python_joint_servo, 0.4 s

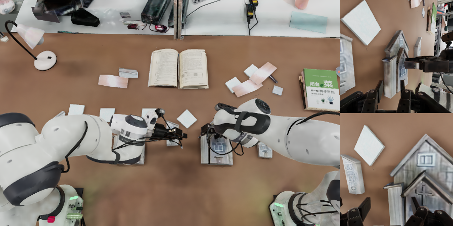R joints 74 10 -27 -145 73 154 -18, 318 -161 72, -6 43 -90, -3 -90 -43, 76. L joints -68 22 12 -131 -127 141 59, 299 -32 107, 2 -85 -53, 1 -53 85, 35. Camera 1 4 1129, 38 2 -93, 3 -100 -1
right.servo_j([1.287, 0.176, -0.475, -2.537, 1.271, 2.691, -0.311])
right.gripper.move(0.076)
left.servo_j([-1.187, 0.381, 0.212, -2.280, -2.213, 2.463, 1.036])
left.gripper.move(0.035)

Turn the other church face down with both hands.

right.servo_j([1.196, 0.090, -0.520, -2.657, 1.449, 2.598, -0.611])
right.gripper.move(0.019)
left.servo_j([-1.259, 0.509, 0.170, -2.081, -2.095, 2.669, 0.830])
left.gripper.move(0.000)
